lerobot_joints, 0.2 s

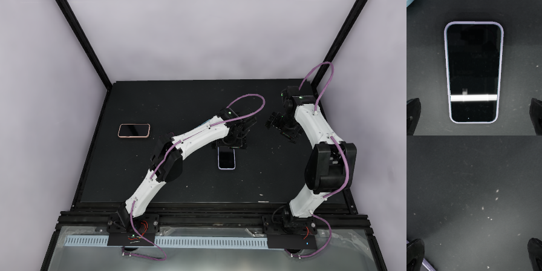R joints 2 98 80 -63 0 37, 346 -296 125, 16 1 -99, -57 -81 -10, 93. L joints -54 136 129 -76 -8 -53, 304 -76 91, 18 -1 -98, 0 -100 1, 93. Camera -156 -1 940, 52 3 -86, 1 -100 -3
{"right_j1.pos": 1.9, "right_j2.pos": 97.7, "right_j3.pos": 79.8, "right_j4.pos": -62.8, "right_j5.pos": -0.3, "right_j6.pos": 37.0, "right_grip.pos": 100, "left_j1.pos": -54.2, "left_j2.pos": 136.2, "left_j3.pos": 128.8, "left_j4.pos": -76.2, "left_j5.pos": -7.7, "left_j6.pos": -53.5, "left_grip.pos": 99}

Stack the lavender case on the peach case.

{"right_j1.pos": 1.9, "right_j2.pos": 97.7, "right_j3.pos": 79.8, "right_j4.pos": -62.8, "right_j5.pos": -0.3, "right_j6.pos": 37.0, "right_grip.pos": 100, "left_j1.pos": -54.1, "left_j2.pos": 136.6, "left_j3.pos": 129.1, "left_j4.pos": -76.7, "left_j5.pos": -7.9, "left_j6.pos": -53.6, "left_grip.pos": 100}
